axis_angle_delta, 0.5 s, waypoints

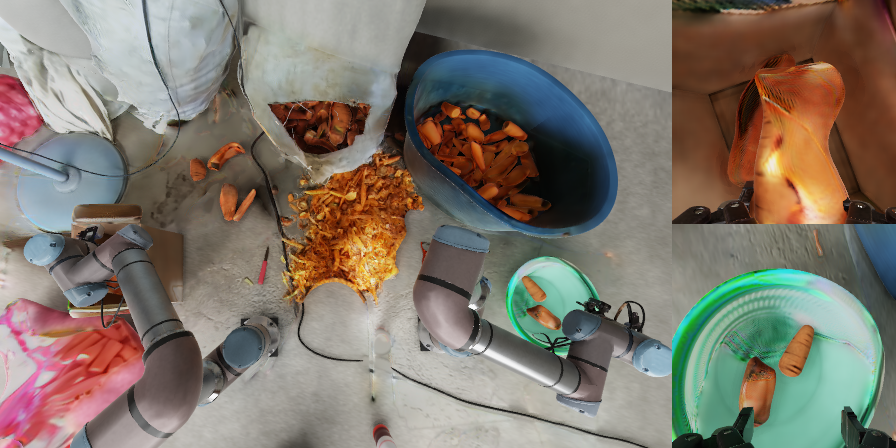R 58 -695 223, 24 -20 -95, 82 -48 31, 73. L 272 731 185, 1 0 -100, 28 96 0, 60. Camera 143 62 1234, 22 -2 -98, -3 -100 2

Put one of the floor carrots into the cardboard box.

right position: 10.3 14.6 9.8; rotation: 0.07 0.15 0.99 18.9; gripper: 7.3
left position: 0.0 -0.1 -5.9; rotation: -0.96 0.28 -0.01 0.2; gripper: 1.9
